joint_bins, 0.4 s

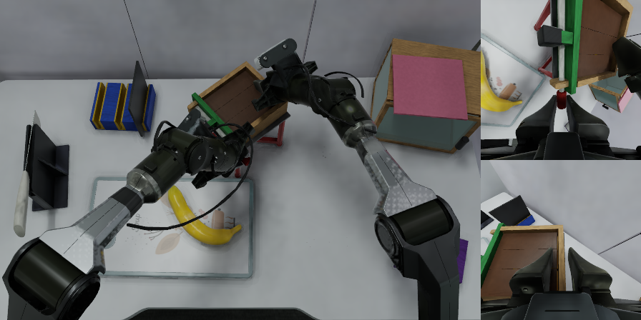R joints 24 130 -113 22 35 -31, 548 -25 191, 57 48 -67, 65 -76 0, 26. L joints -33 105 -83 -11 41 -66, 383 23 178, 33 -39 -86, 56 -65 51, 17. Camera 5 4 999, 41 2 -91, 2 -100 -2

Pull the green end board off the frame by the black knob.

128 127 129 128 126 128 0 128 128 129 128 127 128 0
